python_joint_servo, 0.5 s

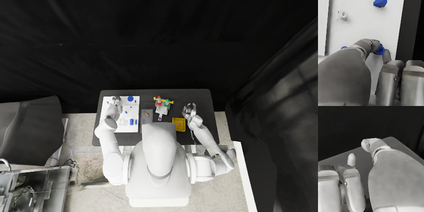R joints 13 -50 69 110 85 -22 31, 494 -290 198, 96 -28 4, -24 -73 65, 25, tips -40 -79 197, -38 -109 196, -19 -77 100, 0 -79 94, 19 -84 81. L joints 81 -28 -49 37 -127 -7 -16, 592 444 43, 37 71 -60, 88 -47 -1, 11, tips -38 88 191, -38 107 193, -17 76 101, 2 78 95, 22 81 85. Camera 48 -4 1268, 37 0 -93, -1 -100 -1
right.servo_j([0.226, -0.869, 1.199, 1.914, 1.490, -0.385, 0.534])
right.gripper.move(0.025)
right.move_thumb(-0.040, -0.079, 0.197)
right.move_index(-0.038, -0.109, 0.196)
right.move_middle(-0.019, -0.077, 0.100)
right.move_ring(0.000, -0.079, 0.094)
right.move_little(0.019, -0.084, 0.081)
left.servo_j([1.411, -0.495, -0.860, 0.639, -2.224, -0.115, -0.272])
left.gripper.move(0.011)
left.move_thumb(-0.038, 0.088, 0.191)
left.move_index(-0.038, 0.107, 0.193)
left.move_middle(-0.017, 0.076, 0.101)
left.move_ring(0.002, 0.078, 0.095)
left.move_little(0.022, 0.081, 0.085)

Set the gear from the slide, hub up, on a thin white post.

right.gripper.move(0.026)
right.move_index(-0.037, -0.108, 0.195)
left.servo_j([1.382, -0.490, -0.813, 0.520, -2.163, -0.231, -0.107])
left.gripper.move(0.000)
left.move_thumb(-0.039, 0.088, 0.192)
